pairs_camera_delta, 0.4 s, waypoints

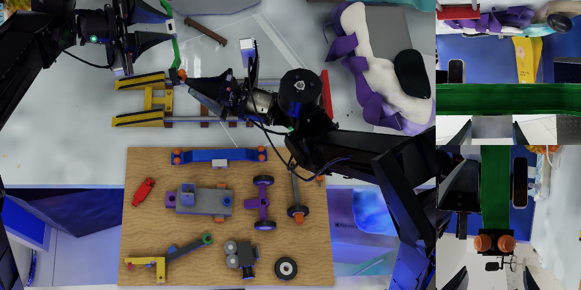R -42 -99 787, -94 -30 18, 11 24 97, 36. L -87 -198 792, 93 -7 37, -18 -94 27, 28. Camera 855, 1 -37 -93

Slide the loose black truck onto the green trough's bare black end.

R: position x=+14 y=+24 z=-29 rotation rx=+9.2 ry=+2.7 rz=-10.2 | L: rotation rx=+0.0 ry=+0.0 rz=-0.1 grip=-28
